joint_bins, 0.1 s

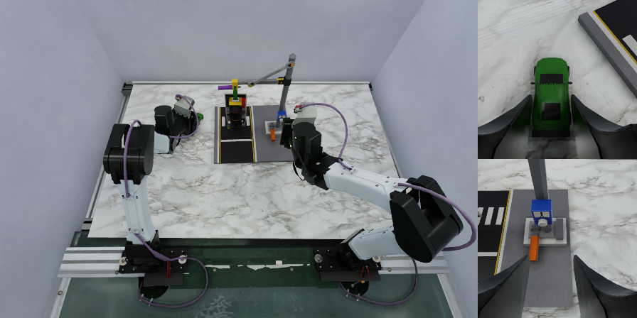R joints 33 84 42 23 31 8, 393 -145 159, 96 1 -27, 1 -100 2, 44. L joints -3 125 63 41 24 8, 539 221 20, 83 -43 -35, -46 -89 1, 39. Camera -108 40 840, 49 -1 -87, -1 -100 0

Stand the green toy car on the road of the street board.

128 128 128 128 128 128 132 128 128 128 128 128 128 0
